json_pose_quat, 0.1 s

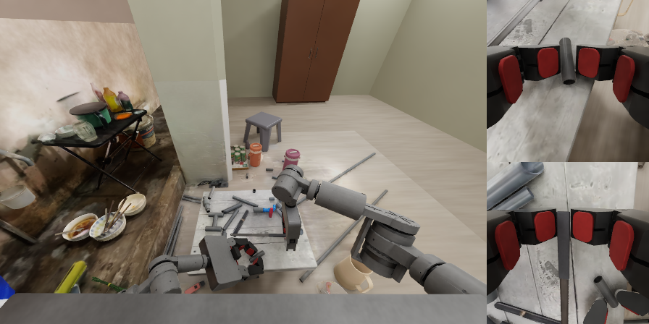R 530 -213 34, 0 -12 -99, -100 5 -1, 2. L 457 -59 19, 32 -67 -67, -92 -40 -4, 2. Base. Camera 134 1 847, 78 1 -63, 0 -100 -1
{"right": {"position": [0.530, -0.213, 0.034], "rotation": [0.043, 0.688, -0.723, 0.045], "gripper": 0.002}, "left": {"position": [0.457, -0.059, 0.019], "rotation": [0.210, 0.760, -0.505, 0.350], "gripper": 0.002}, "base": [0.000, 0.000, 0.000]}

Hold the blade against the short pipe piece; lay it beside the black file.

{"right": {"position": [0.543, -0.214, 0.033], "rotation": [0.045, 0.712, -0.699, 0.053], "gripper": 0.000}, "left": {"position": [0.458, -0.059, 0.022], "rotation": [0.210, 0.760, -0.505, 0.351], "gripper": 0.000}, "base": [0.000, 0.000, 0.001]}
